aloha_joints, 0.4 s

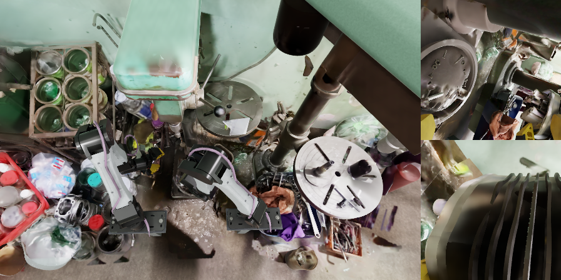R joints 59 132 29 37 63 -1, 260 -77 301, 85 -31 -42, 21 -54 82, 66. L joints 20 137 37 23 57 -26, 300 183 264, 41 -74 -54, 40 -38 83, 82. Camera -124 -40 1289, 46 -2 -89, -3 -100 1
[0.350, 2.387, 0.654, 0.396, 0.990, -0.447, 0.87, 1.024, 2.305, 0.502, 0.646, 1.097, -0.012, 0.69]

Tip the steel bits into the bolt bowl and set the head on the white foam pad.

[0.350, 2.387, 0.654, 0.396, 0.990, -0.447, 0.87, 0.873, 1.884, 0.381, -0.033, 0.986, 0.000, 0.26]
